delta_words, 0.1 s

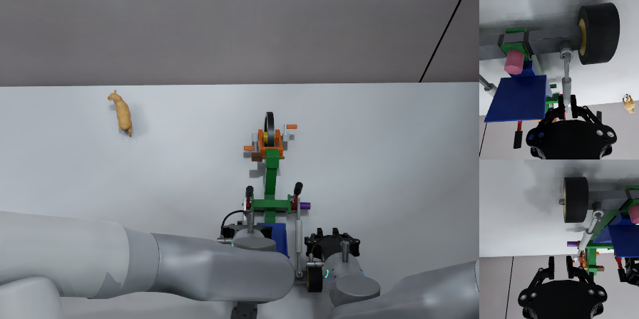R 156 947 314, 1 76 65, -100 2 -1, 20. L 10 976 339, -4 85 52, -100 -5 0, 11. Camera 1052, 0 90 44, 100 0 0

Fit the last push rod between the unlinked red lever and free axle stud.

R right 0 tipaway 0 open 1 L near 1 open 12
